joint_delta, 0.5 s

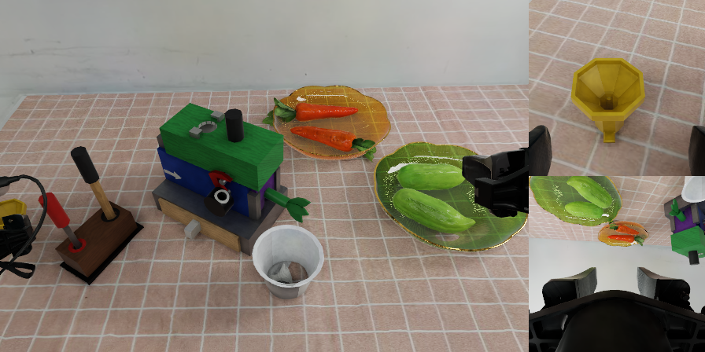R joints 32 52 -46 -34 37 42, 276 -204 272, 84 13 -53, -16 99 0, 51. L joints 23 83 -25 15 -21 -14, 339 414 98, 80 24 -55, 30 -95 1, 75. Camera 13 19 529, 70 1 -71, -1 -100 -3

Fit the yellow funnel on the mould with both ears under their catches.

R500500500500500500501 L505558472462463542501
